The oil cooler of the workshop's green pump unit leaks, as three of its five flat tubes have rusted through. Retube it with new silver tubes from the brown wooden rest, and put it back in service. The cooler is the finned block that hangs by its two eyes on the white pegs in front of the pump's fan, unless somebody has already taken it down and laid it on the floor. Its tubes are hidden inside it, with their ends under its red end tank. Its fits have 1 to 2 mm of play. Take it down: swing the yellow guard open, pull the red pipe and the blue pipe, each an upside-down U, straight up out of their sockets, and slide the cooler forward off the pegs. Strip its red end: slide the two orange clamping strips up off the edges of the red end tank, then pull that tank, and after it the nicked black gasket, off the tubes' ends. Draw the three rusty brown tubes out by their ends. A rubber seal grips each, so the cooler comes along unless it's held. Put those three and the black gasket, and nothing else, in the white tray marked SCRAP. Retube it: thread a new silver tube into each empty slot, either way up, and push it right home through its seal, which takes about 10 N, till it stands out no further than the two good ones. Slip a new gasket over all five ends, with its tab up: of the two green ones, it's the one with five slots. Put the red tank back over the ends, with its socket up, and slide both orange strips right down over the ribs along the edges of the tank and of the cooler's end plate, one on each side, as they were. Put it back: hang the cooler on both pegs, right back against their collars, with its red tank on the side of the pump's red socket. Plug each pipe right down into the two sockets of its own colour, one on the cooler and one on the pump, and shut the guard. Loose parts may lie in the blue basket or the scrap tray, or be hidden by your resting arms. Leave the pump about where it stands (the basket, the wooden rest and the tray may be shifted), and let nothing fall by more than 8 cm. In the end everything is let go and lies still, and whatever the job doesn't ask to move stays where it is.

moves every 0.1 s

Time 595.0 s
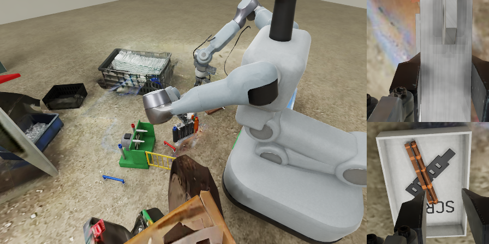C545 R522721534485599507462501407028e597588557 L507739471527595518554500416029e478621381

L495483501502494500490
L495484501502494500490
L493487500501494499490
L492488500501494499490
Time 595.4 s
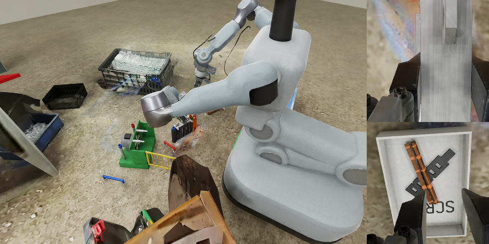C545 R522721534485599507462501407028e597588557 L503735469525594521563500422029e478619375

L489490499501494500490
L489490498502494500490
L490489499502494500490
L491490499501494499490e498490492
